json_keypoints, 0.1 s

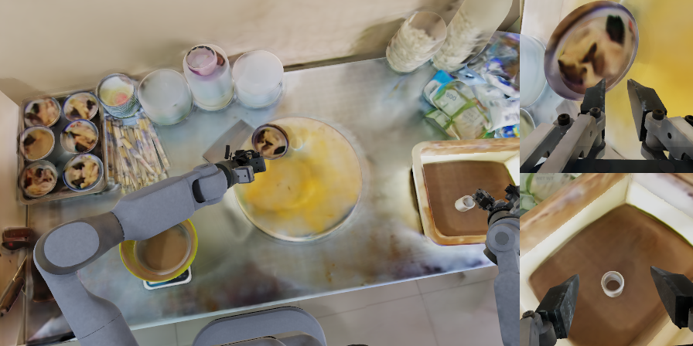R 334 -722 214, 46 -45 -77, -69 -72 0, 66. L 595 -107 120, 46 -51 -73, -86 -5 -51, 20. Camera 151 -38 1280, 32 -5 -95, -16 -99 0
{"right": {"points": [279.0, -667.9, 305.7, 364.0, -690.7, 213.7, 304.9, -752.4, 214.0]}, "left": {"points": [540.3, -45.3, 207.4, 578.0, -107.7, 110.0, 612.4, -105.7, 130.3]}}

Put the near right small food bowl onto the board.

{"right": {"points": [278.9, -668.1, 305.7, 363.9, -690.8, 213.5, 304.7, -752.7, 214.0]}, "left": {"points": [544.5, 12.4, 213.4, 586.4, -52.6, 119.4, 621.4, -43.4, 137.3]}}
